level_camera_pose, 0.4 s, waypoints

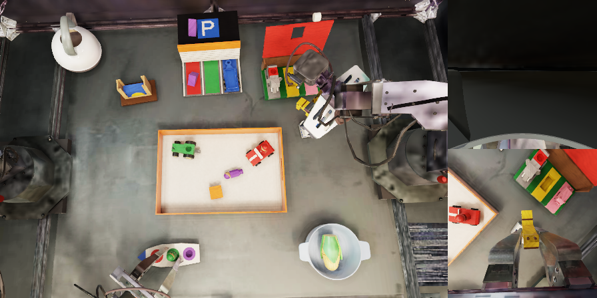R 187 601 233, -18 93 32, 66 -13 74, 18. L -134 692 -97, 59 27 76, -79 0 61, 31. Camera 725, -2 98 22, 100 2 0
R547650308482593532566487574018 L467673226559527576421500561031

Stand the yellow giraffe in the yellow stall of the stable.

R541655326508591541591477534004
